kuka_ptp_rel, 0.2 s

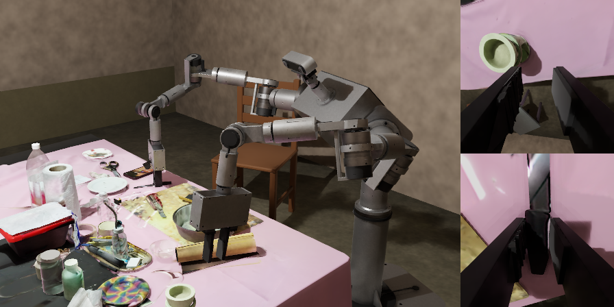R joints 64 30 -32 -68 101 78 35, 745 -448 14, 0 -1 -100, -9 -100 1, 22. L joints 104 -39 -139 -69 -102 74 40, 825 428 181, 17 4 -98, -96 -22 -17, 30. Base. Camera 1220 1513 866, -35 -87 -34, -93 37 0

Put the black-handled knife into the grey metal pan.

R: PTP_REL {A1 0.87, A2 -0.01, A3 0.01, A4 -0.18, A5 -0.03, A6 1.37, A7 0.12}
R: GRIP(9.8)
L: GRIP(28.5)
